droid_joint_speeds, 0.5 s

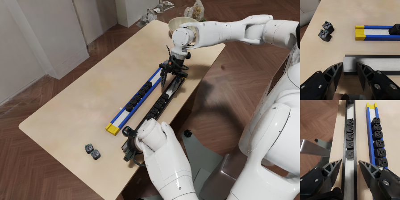R joints -32 -49 20 -84 10 27 68, 434 -80 69, -4 43 -90, 100 9 0, 51. L joints 91 -36 -65 -116 -92 38 55, 395 270 34, 50 4 -87, 9 -100 0, 33. Camera 117 498 799, 37 -50 -78, -80 -60 0

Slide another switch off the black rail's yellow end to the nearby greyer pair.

[-0.06, -0.11, -0.03, 0.07, -0.03, 0.01, -0.09, 0.43, 0.00, 0.00, 0.00, 0.00, 0.00, 0.00, 0.00, 0.78]
